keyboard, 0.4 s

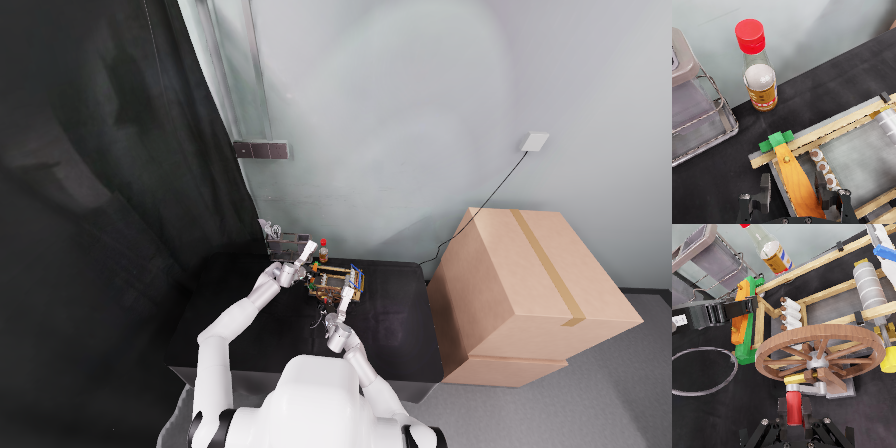R -21 1093 552, -22 56 80, 85 51 -12, 13. L -84 1088 719, 35 73 59, 86 0 -51, 44. Camera 1213, 2 73 69, 100 -3 0

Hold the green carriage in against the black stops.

R> d29 f3 s4 x13
